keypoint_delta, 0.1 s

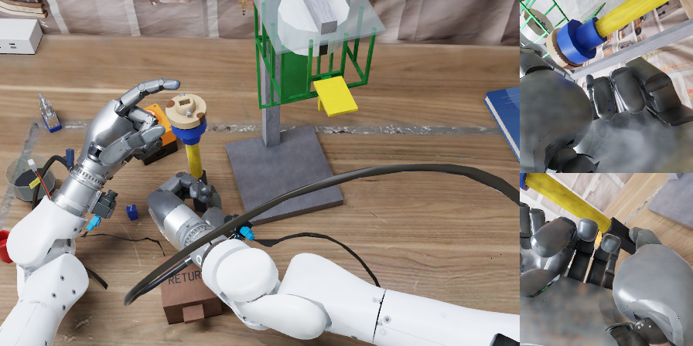R -112 793 577, 23 21 95, 97 4 -24, 19, tips -45 -145 237, -46 -176 237, -11 -127 172, 11 -127 167, 23 -134 139. L -139 630 584, 95 -26 -15, 16 0 99, 71, tips -83 125 220, -83 211 220, -32 148 128, -13 150 125, 2 166 111. Camera 892, -2 80 61, 100 2 0

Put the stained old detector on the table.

R500500500518501495482500504t500501500i500500500m500500500r500500500 L508500497501501503499500495t500500500i500499500m500500500
